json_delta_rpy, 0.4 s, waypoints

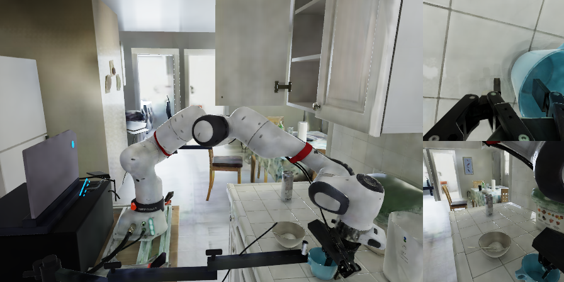R 603 -376 45, -5 24 -97, -17 96 24, 39. Camera 130 -1042 646, 12 96 -24, 99 -12 0

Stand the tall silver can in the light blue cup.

{"arm": {"position": {"x": 3.9, "y": 7.3, "z": 72.8}, "rotation": {"roll": -0.3, "pitch": -0.6, "yaw": -0.7}, "grip": 0.95}}
